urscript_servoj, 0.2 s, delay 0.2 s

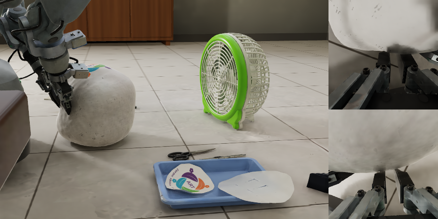R joints -14 43 -97 118 102 17 38, 164 -54 125, 22 40 -89, 15 -92 -37, 14. L joints 47 -38 64 -116 -100 -16 -32, 156 14 130, 28 -49 -83, 14 -83 54, 12. Camera -77 -1175 424, 43 86 -26, 89 -45 0
servoj([-0.2489, 0.7491, -1.6907, 2.0513, 1.7801, 0.2998, 0.6606]) # right
rq_move(220) # right
servoj([0.8219, -0.6708, 1.1156, -2.0177, -1.7409, -0.2770, -0.5665]) # left
rq_move(225) # left

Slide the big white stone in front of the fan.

servoj([-0.2350, 0.7419, -1.6788, 2.0523, 1.7570, 0.3249, 0.6601]) # right
servoj([0.8158, -0.6693, 1.1035, -2.0113, -1.7114, -0.3121, -0.5658]) # left
rq_move(226) # left
